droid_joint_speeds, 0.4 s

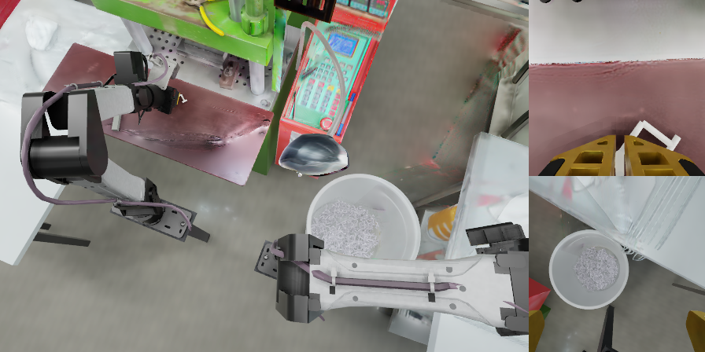R joints -72 77 97 -83 -5 -11, 101 -464 306, 23 -41 -89, -86 -50 1, 94. L joints 24 90 35 -4 16 22, 320 297 19, 57 -4 -82, -4 -100 2, 4. Camera -20 -116 827, 25 10 -96, 36 -93 0

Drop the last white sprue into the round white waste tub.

[0.00, 0.00, 0.00, 0.00, 0.00, 0.00, 0.00, 0.02, -0.82, 0.13, -0.90, 0.14, 0.09, 1.00]
